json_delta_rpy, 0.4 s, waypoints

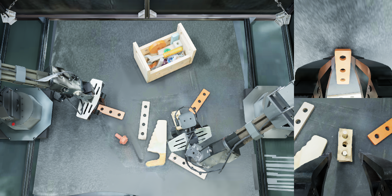R -52 -122 45, 64 20 -74, 33 -94 3, 49. L 24 182 15, -5 -17 -98, 94 -33 1, 28. Camera -241 5 1034, 29 0 -96, -1 -100 0

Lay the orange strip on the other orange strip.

{"right": {"position": {"x": 12.4, "y": 78.1, "z": 78.6}, "rotation": {"roll": -1.0, "pitch": 8.4, "yaw": 25.9}, "grip": 0.82}, "left": {"position": {"x": 2.7, "y": -30.5, "z": 63.5}, "rotation": {"roll": -0.1, "pitch": 0.2, "yaw": -4.0}, "grip": 0.00}}
